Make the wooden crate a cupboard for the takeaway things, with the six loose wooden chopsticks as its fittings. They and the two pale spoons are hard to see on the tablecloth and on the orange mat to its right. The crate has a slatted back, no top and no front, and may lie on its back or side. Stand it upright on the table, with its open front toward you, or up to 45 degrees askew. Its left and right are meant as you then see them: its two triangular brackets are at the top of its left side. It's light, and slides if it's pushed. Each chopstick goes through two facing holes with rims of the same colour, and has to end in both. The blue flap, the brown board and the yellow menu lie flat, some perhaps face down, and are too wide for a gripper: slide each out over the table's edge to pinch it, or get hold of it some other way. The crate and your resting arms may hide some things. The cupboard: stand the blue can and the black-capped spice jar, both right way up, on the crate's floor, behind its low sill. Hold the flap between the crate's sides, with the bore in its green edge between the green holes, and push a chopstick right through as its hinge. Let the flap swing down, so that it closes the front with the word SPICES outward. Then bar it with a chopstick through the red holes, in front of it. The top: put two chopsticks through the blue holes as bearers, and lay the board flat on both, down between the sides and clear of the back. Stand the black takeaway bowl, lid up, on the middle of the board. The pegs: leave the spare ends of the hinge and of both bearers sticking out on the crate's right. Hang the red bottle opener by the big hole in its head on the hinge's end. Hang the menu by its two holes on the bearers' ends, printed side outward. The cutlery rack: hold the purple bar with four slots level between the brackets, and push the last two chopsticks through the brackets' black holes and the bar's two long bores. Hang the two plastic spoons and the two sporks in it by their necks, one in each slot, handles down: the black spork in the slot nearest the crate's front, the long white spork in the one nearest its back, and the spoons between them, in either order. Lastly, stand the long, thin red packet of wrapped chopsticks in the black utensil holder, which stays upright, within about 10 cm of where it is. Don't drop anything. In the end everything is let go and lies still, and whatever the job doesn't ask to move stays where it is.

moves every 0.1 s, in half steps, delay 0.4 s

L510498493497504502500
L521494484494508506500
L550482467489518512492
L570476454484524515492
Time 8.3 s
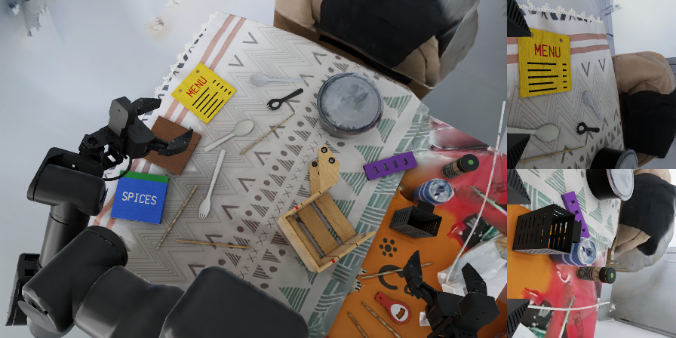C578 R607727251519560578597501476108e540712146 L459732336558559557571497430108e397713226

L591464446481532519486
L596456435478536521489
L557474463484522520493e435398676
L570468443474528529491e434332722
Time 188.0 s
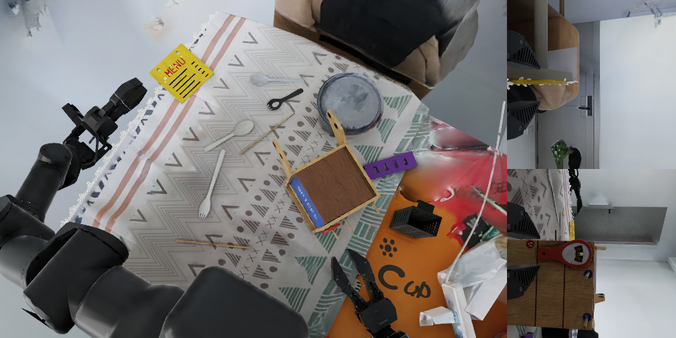C578 R554740250451501587587498549033e603679165 L424757368569499572499400499041e385702260

L501504497
L501504497
L501504497
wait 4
L504500502
L507500503
L518500510
L526500514
L535496520
L534496523
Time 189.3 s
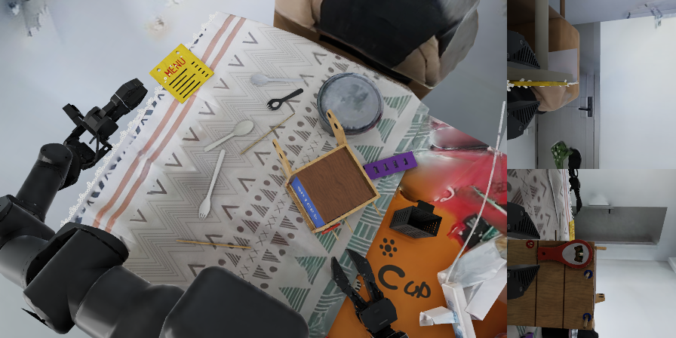C578 R554740250451501587587498549033e603679165 L425758368569499572499400499041e386703260

L534496526
L530498528
L520498523
L513498516
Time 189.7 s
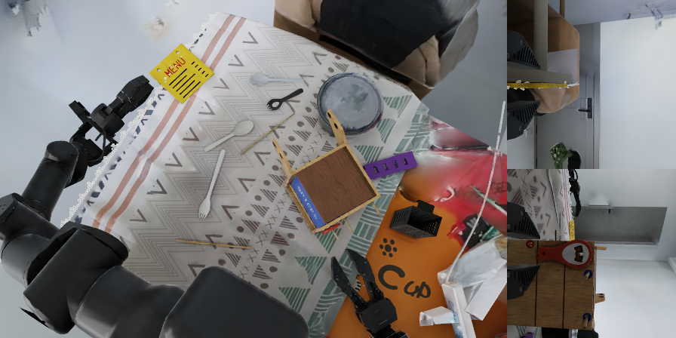C578 R554740250451501587587498549033e603679165 L430758371569500572500400500041e388704262

L507500507498498501460
L504502502498498501460
L500498500502500499469
L498498501502500499488
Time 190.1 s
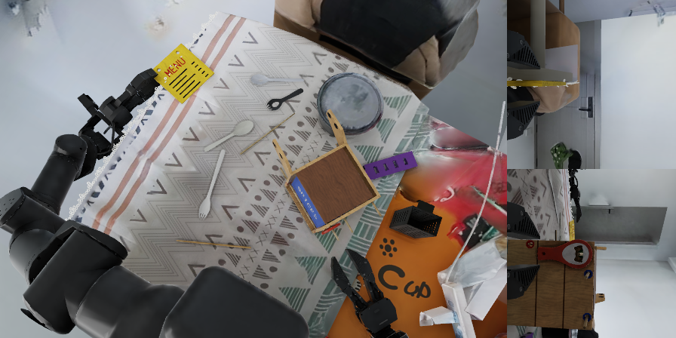C578 R554740250451501587587498549033e603679165 L435757376569499572499400499041e391705264

L501498502500500500493
L500498500500500500493
L500498500500500500493
L498484501
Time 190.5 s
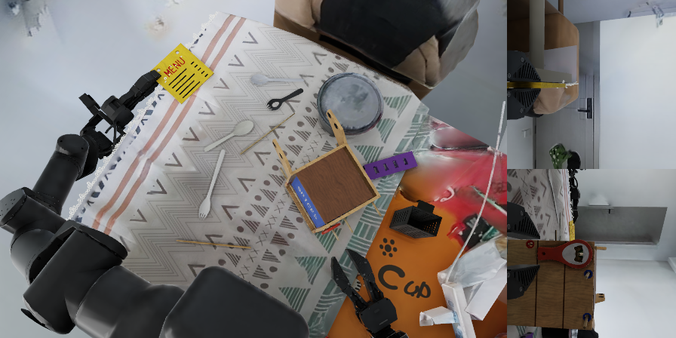C578 R554740250451501587587498549033e603679165 L435758376569499573500400499007e391706264

L498468501
L500442500
L505426497
L523428488
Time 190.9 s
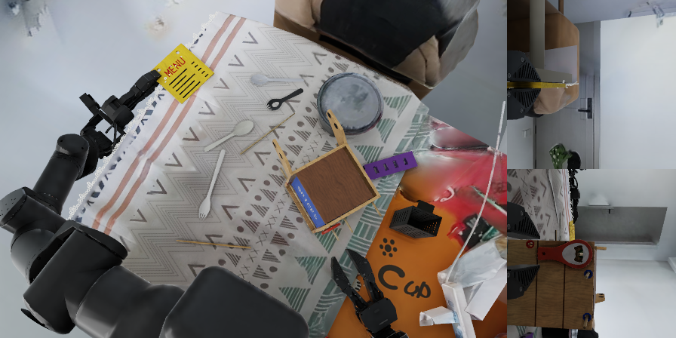C578 R554740250451501587587498549033e603679165 L436758376569500573500400500007e390705263

L536440479
L546450472e497510447
L548454471e502514448
L535460480
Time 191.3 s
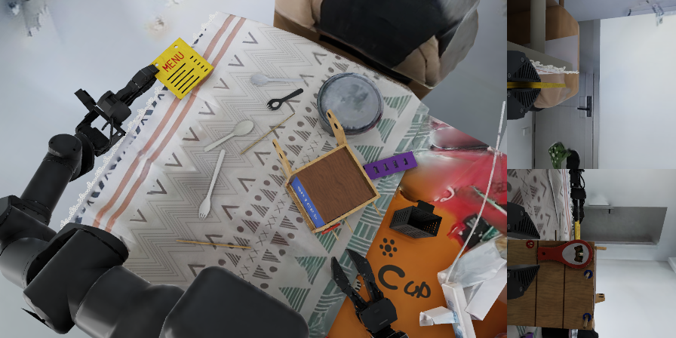C578 R554740250451501587587498549033e603679165 L437746375568500573500400500007e385704256

L521470489
L508484495
L502492499
L498496501
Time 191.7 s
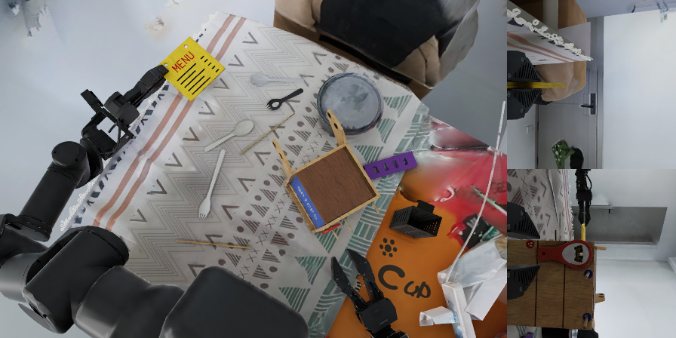C578 R554740250451501587587498549033e603679165 L446738370569500572500400500007e384704248

L498496501
L498496501
L498496501
L498496501
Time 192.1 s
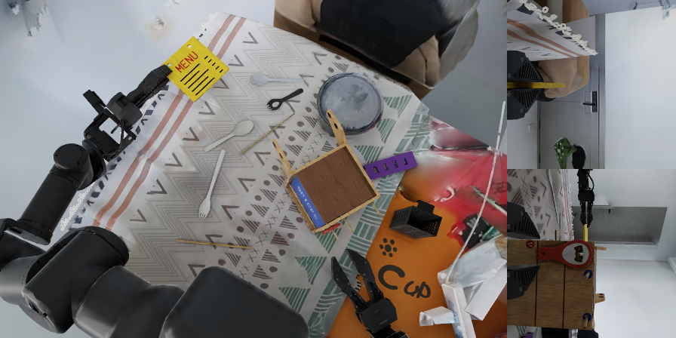C578 R554740250451501587587498549033e603678165 L447737369569500573500400500007e384704246

L498496501
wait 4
R498490497493498500500 L503492491504504502493
R496480493487494501500 L507486478508510505493
R493448485472488501500 L516472451515520509493
R487426480460484500500 L521460429520528513493
R489402490459480496500 L525448410525536517493
R491424504478486495500 L515466443517522511493
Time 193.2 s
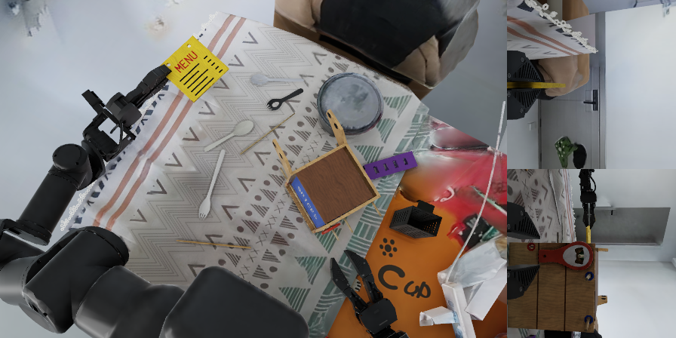C578 R553739249449505586586501551033e603671160 L448735367571498571501400497007e382702246

R490416514478484493500 L517464439518524510493
R487452501478484495500 L513478454513518508493
R482424531484474486500 L517464439517524511493
R483458525486478490500e502478506 L514476455513518508493
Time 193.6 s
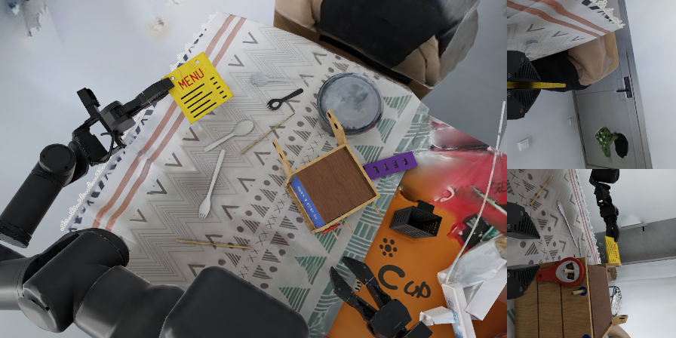C578 R550725246439528574579514559033e601648144 L452726353583496555507402481007e376696244

R478428543490470485500e517494527 L519464440518526510493
R483464521483476489500 L512478456514518507493
R474438548489466483500 L524468442519524511493e490482492
R480464532488476489500 L518482455513518508493
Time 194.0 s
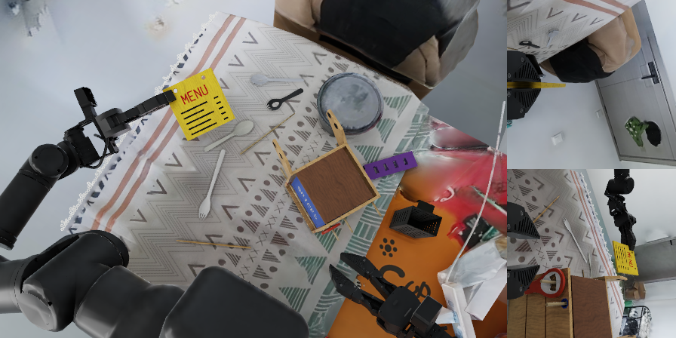C578 R546715249431543559571520568033e598640139 L455720342591496541509405469007e372690243

R474436555492468484500 L527466442518524510493
R480462532487476487500 L518482458513518508493
R466446562490468485500 L535472444518526510493
R477470541487476487500 L524488460514518507493
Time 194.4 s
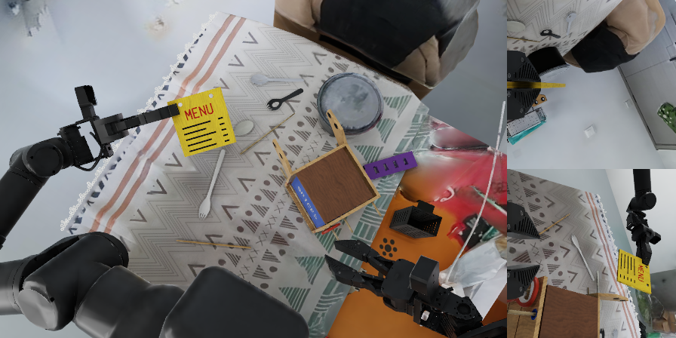C578 R542708254426555539558524577033e604643149 L459714331597498526509410456007e369686242

R454452565487466484500 L540476443518524510493
R444468579470460476500 L558480424527534516493
R417466604469452475500 L580472410533544517493
R428480587473460477500e413452726 L587482413533544517493
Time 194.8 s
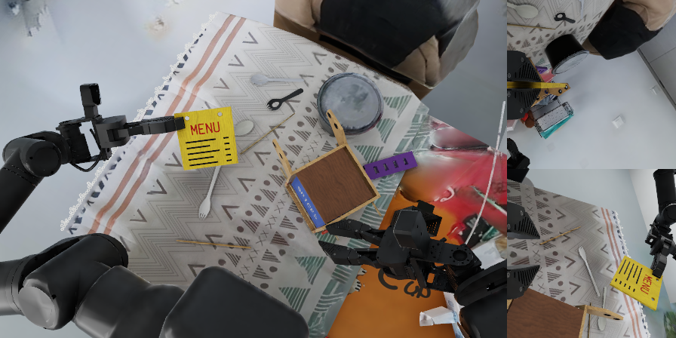C578 R536702261427566516545530584033e609650175 L465709321599502511507417445007e367682243

R441492571476470477500e404442665 L592486414533544517493e507492569
R462496548483482485500 L593486416531544515493e514488584
R476498532491488489500 L590486418531542515493
R495498518495496496500 L576490429528536513493
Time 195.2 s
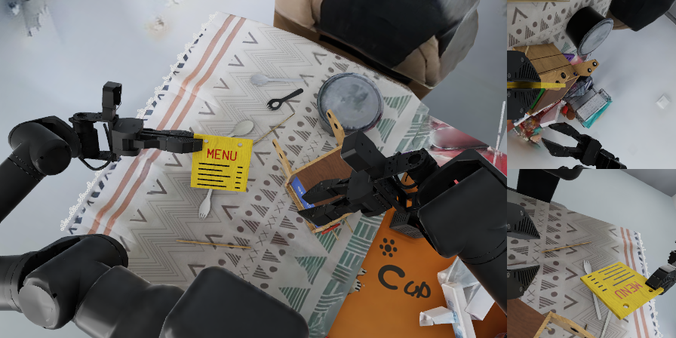C578 R524698276439577480526543587033e603649216 L479706305598515486500431428007e367679251

R497498507 L562492441521530510493
L540496462514520507493
L524498475509512506493
L510500489504506502493
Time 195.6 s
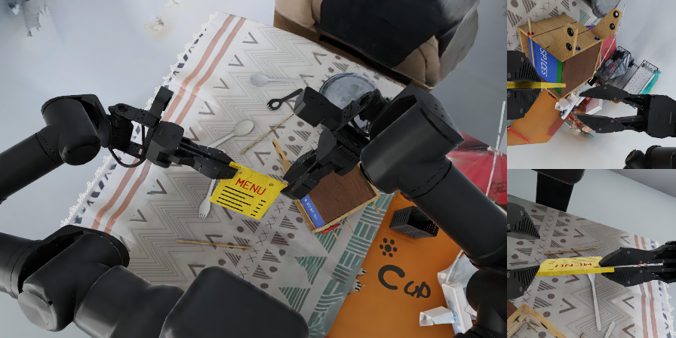C578 R519698283448579467521549585033e592643234 L497704289588531464485447417007e369673268

L502500496
hold
hold
hold
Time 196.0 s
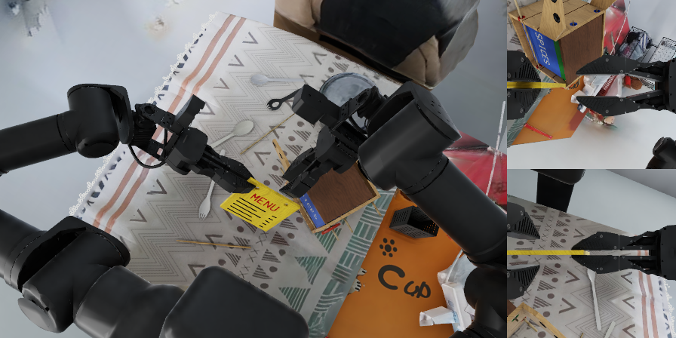C578 R519697283448579467521549585033e591642235 L503703283583537457478452415007e373665280

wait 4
R496504498
R494508494
R486518490
R480524484498502501500
R476530482
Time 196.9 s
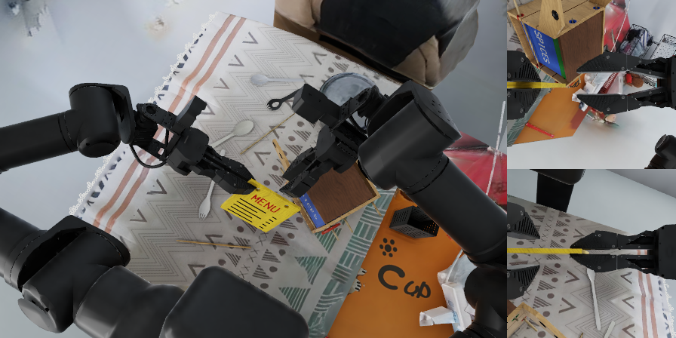C578 R519697283448579467521549585033e591643235 L503703284582537457477452415007e373664280

R475534483
R480526487
R486518490e500502500
R495508496501500502467e503494498
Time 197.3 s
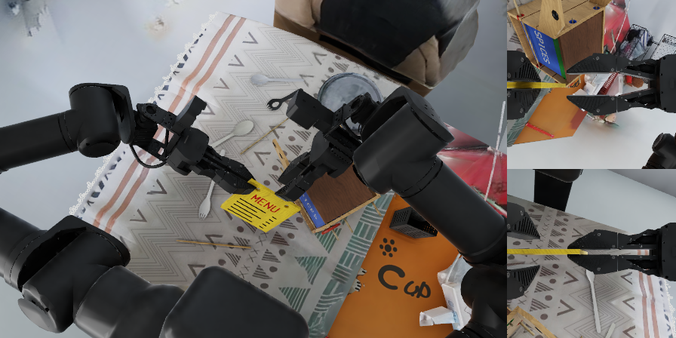C578 R516701281447579468522549584033e591645235 L503703284582537457478452415007e373664280

R502504499500500500467
R504500502500500500476
R502500499500500500493
R502500499500500500493
